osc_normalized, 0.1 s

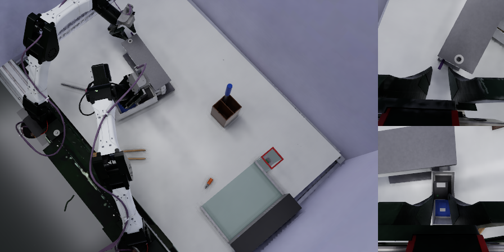R 326 103 92, 68 -12 -72, -20 -98 -2, 36. L 469 314 84, 28 -74 -61, -93 -37 1, 42. Camera 199 -348 1356, 15 18 -97, 75 -66 0

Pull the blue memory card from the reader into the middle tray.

[0.000, 0.000, 0.000, 0.001, -0.005, 0.000, 0.47, 0.000, 0.000, 0.000, 0.000, 0.000, 0.000, 0.00]
